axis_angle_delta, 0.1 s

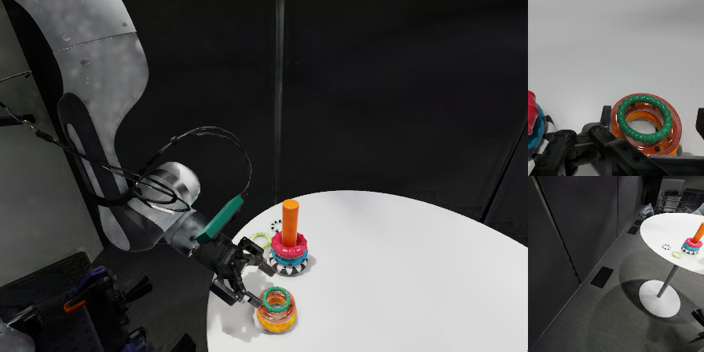R 443 -222 78, 36 -79 -49, -91 -42 1, 79. Camera 186 -484 542, 61 63 -47, 72 -70 -1

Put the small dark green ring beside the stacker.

position: 1.0 -1.4 -1.8; rotation: 1.00 -0.03 -0.08 0.9
